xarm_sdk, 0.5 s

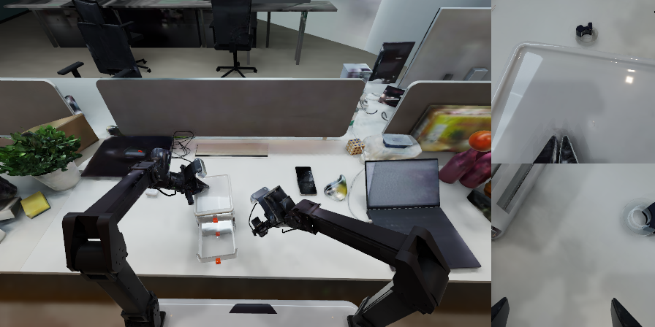R 303 -35 106, 45 32 -84, 60 -80 2, 71. L 389 182 168, 28 -74 -61, -94 -35 -1, 0. Camera -95 22 819, 68 2 -73, 2 -100 -1
right.set_servo_cartesian([303.0, -34.5, 106.0, 178.7, -33.2, 37.9])
right.set_gripper_position(687)
left.set_servo_cartesian([388.7, 181.6, 167.9, -178.9, -52.1, -70.3])
left.set_gripper_position(0)

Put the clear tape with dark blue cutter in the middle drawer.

right.set_servo_cartesian([356.5, -49.3, 93.4, 179.7, -31.9, 46.4])
right.set_gripper_position(698)
left.set_servo_cartesian([386.0, 184.5, 157.3, -181.1, -49.9, -68.1])
